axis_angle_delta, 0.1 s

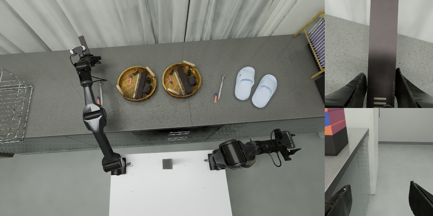R 52 -640 121, 9 -99 -11, -100 -9 0, 59. L 618 432 131, 73 21 -65, 29 -96 1, 27. Camera -43 -8 1017, 33 2 -94, -5 -100 -3

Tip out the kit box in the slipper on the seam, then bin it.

right position: 0.0 0.0 0.0; gripper: 6.0
left position: 0.1 -1.0 0.5; rotation: 0.09 -0.56 -0.82 1.1; gripper: 2.5
